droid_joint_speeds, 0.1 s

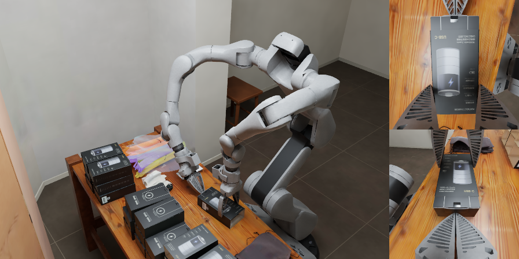R joints 36 -46 -147 -86 46 21 29, 372 -98 33, -12 63 -77, 98 19 -1, 0. L joints -53 13 140 -111 -105 41 12, 344 70 59, 0 0 -100, -98 -18 0, 102. Base. Head 0 49. Camera 1181 1016 1353, -47 -68 -56, -82 57 0

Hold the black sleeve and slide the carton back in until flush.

[0.00, 0.01, 0.00, -0.02, 0.00, -0.03, -0.03, 1.00, 0.00, 0.00, 0.00, 0.00, 0.00, 0.00, 0.00, 0.17, 0.000, 0.000, 0.00, 0.00, 0.00]
